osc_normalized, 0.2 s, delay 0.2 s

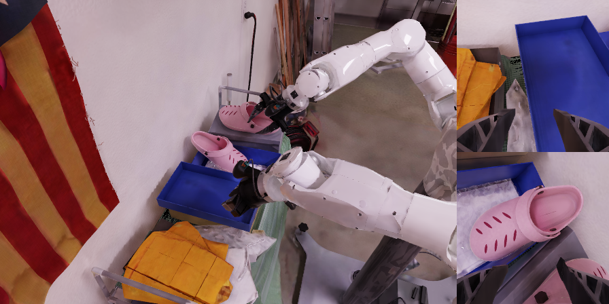R 601 -53 211, 64 8 -77, 72 -43 55, 51. L 576 300 238, 64 -14 -75, -21 -98 0, 41. Camera 421 763 889, 24 -68 -70, -94 -33 0

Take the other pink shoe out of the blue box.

[0.019, 0.026, -0.012, -0.063, 0.004, 0.065, -0.19, 0.000, 0.000, 0.000, 0.000, 0.000, 0.000, 0.05]
